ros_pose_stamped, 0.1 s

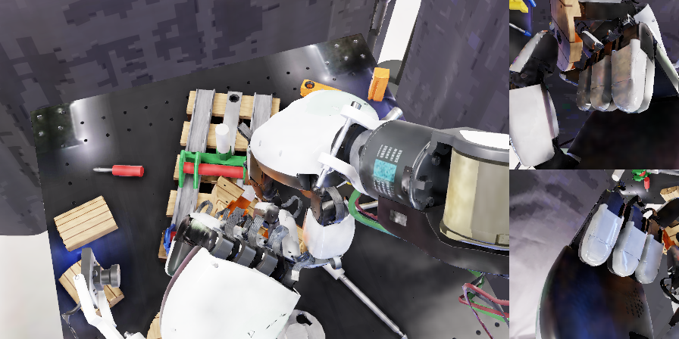R 381 -26 175, -23 51 -83, -97 -21 14, 43, tips 32 104 73, 33 36 79, 25 75 6, 39 75 -6, 52 74 -22. L 385 13 190, 63 -57 -54, 24 -51 82, 23, tips 23 -91 68, 22 -42 71, 23 -72 9, 39 -70 -3, 56 -67 -12. Camera 171 74 698, 47 -14 -87, -29 -96 0
right_pose: {position: {x: 0.3813, y: -0.0257, z: 0.1749}, orientation: {x: -0.733, y: 0.615, z: 0.263, w: 0.126}}
right_gripper: {position: 0.0426}
right_thumb: {thumb_x: 0.0316, thumb_y: 0.1035, thumb_z: 0.0726}
right_index: {index_x: 0.0327, index_y: 0.0356, index_z: 0.0791}
right_middle: {middle_x: 0.0246, middle_y: 0.0748, middle_z: 0.0062}
right_ring: {ring_x: 0.0394, ring_y: 0.0751, ring_z: -0.0061}
right_little: {little_x: 0.0522, little_y: 0.0742, little_z: -0.0224}
left_pose: {position: {x: 0.3850, y: 0.0131, z: 0.1896}, orientation: {x: 0.835, y: 0.264, z: 0.244, w: 0.416}}
left_gripper: {position: 0.0230}
left_thumb: {thumb_x: 0.0235, thumb_y: -0.0915, thumb_z: 0.0678}
left_index: {index_x: 0.0222, index_y: -0.0420, index_z: 0.0706}
left_middle: {middle_x: 0.0228, middle_y: -0.0722, middle_z: 0.0088}
left_ring: {ring_x: 0.0393, ring_y: -0.0705, ring_z: -0.0032}
left_little: {little_x: 0.0558, little_y: -0.0671, little_z: -0.0122}

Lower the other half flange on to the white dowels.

right_pose: {position: {x: 0.3811, y: -0.0256, z: 0.1748}, orientation: {x: -0.733, y: 0.615, z: 0.264, w: 0.126}}
right_gripper: {position: 0.0000}
right_thumb: {thumb_x: 0.0316, thumb_y: 0.1038, thumb_z: 0.0727}
left_pose: {position: {x: 0.3847, y: 0.0128, z: 0.1899}, orientation: {x: 0.836, y: 0.264, z: 0.243, w: 0.415}}
left_gripper: {position: 0.0000}
left_thumb: {thumb_x: 0.0237, thumb_y: -0.0859, thumb_z: 0.0659}
left_index: {index_x: 0.0225, index_y: -0.0469, index_z: 0.0687}
